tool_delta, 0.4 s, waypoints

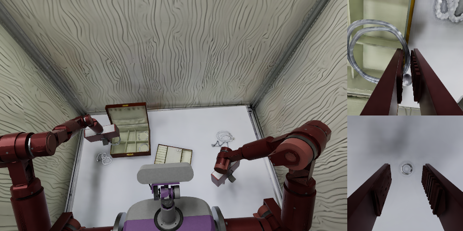R 273 1066 195, 18 96 -21, -76 0 -65, 33. L -389 1049 418, 0 100 7, -98 1 -21, 7. Camera 1142, -1 87 49, 100 1 0

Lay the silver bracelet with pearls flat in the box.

R500500500500500500501 L510478500500498470493
